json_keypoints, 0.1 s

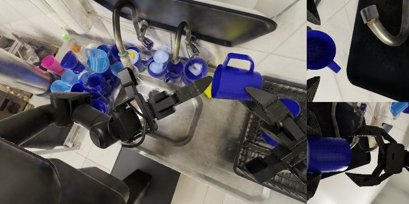R 386 -263 529, 41 87 27, -37 -12 92, 70. L 383 -208 536, 71 -69 13, -28 -10 96, 95. Camera 217 -174 866, 18 24 -95, 37 -92 -16
{"right": {"points": [336.5, -367.7, 496.0, 402.1, -257.9, 487.5, 369.0, -268.5, 570.4]}, "left": {"points": [297.7, -124.8, 519.9, 367.0, -213.7, 590.5, 398.6, -202.1, 481.0]}}

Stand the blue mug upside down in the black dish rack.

{"right": {"points": [339.7, -379.0, 506.1, 403.2, -269.9, 503.5, 374.0, -279.4, 575.6]}, "left": {"points": [294.5, -114.5, 530.0, 363.5, -203.5, 600.6, 395.6, -191.8, 491.6]}}
